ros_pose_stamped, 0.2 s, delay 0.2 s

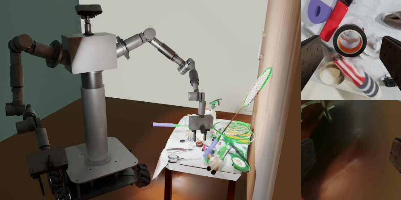R 736 -418 204, 74 -1 -67, 0 -100 1, 78. L 508 535 61, -1 0 -100, -31 -95 1, 61. Base. Camera 1704 -541 910, -81 48 -34, 51 86 0
right_pose: {position: {x: 0.7361, y: -0.4179, z: 0.2038}, orientation: {x: 0.915, y: 0.002, z: 0.404, w: 0.006}}
right_gripper: {position: 0.0779}
left_pose: {position: {x: 0.5083, y: 0.5353, z: 0.0614}, orientation: {x: 0.987, y: -0.159, z: -0.003, w: 0.002}}
left_gripper: {position: 0.0606}
base: {forward: 0.0000, left: 0.0000, turn_left: 0.000}

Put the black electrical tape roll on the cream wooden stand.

right_pose: {position: {x: 0.7362, y: -0.4179, z: 0.2041}, orientation: {x: 0.915, y: 0.002, z: 0.404, w: 0.006}}
right_gripper: {position: 0.0772}
left_pose: {position: {x: 0.5075, y: 0.5395, z: 0.0399}, orientation: {x: 0.988, y: -0.157, z: -0.002, w: 0.001}}
left_gripper: {position: 0.0602}
